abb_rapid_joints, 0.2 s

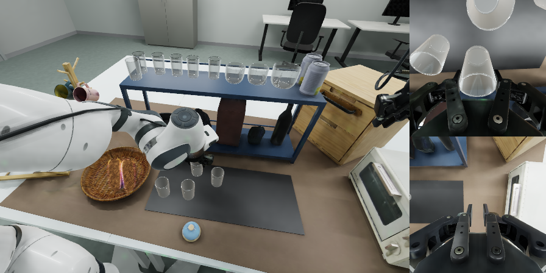R joints 6 -31 -4 -120 -2 103 1, 438 -373 404, 26 2 -97, 5 -100 0, 22. L joints -9 -13 -28 -148 11 152 -42, 432 138 104, 34 0 -94, 1 100 0, 54. Camera -36 26 700, 72 13 -68, 19 -98 2
T_ROB_R: MoveAbsJ [5.7,-30.7,-3.7,-120.2,-1.8,103.2,1.3], vmax, fine, tool0;
T_ROB_R: g_MoveTo 21.5;
T_ROB_L: MoveAbsJ [-8.8,-12.9,-27.5,-148.0,11.1,151.7,-42.1], vmax, fine, tool0;
T_ROB_L: g_MoveTo 54.2;

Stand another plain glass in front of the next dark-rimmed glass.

T_ROB_R: g_MoveTo 21.7;
T_ROB_L: MoveAbsJ [-9.5,-15.7,-24.5,-146.0,7.7,147.5,-36.8], vmax, fine, tool0;
T_ROB_L: g_MoveTo 13.9;
